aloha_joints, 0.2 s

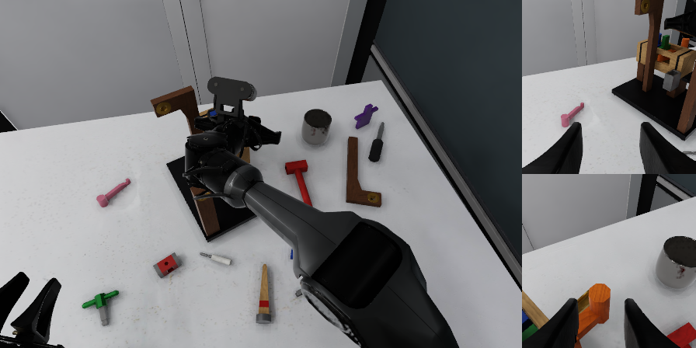R joints 36 132 -111 -61 57 91, 547 -104 178, 77 -38 -51, -43 -90 2, 28. L joints -13 42 -9 16 -16 -23, 249 220 220, 93 -31 -20, -32 -95 -1, 40. Camera 81 -54 646, 57 -9 -81, -16 -99 0
[-0.235, 0.729, -0.150, 0.279, -0.286, -0.409, 0.38, 0.623, 2.304, -1.939, -1.073, 0.987, 1.584, 0.27]

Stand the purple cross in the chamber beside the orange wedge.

[-0.235, 0.729, -0.150, 0.279, -0.286, -0.409, 0.37, 0.523, 2.188, -1.760, -1.053, 0.822, 1.481, 0.34]
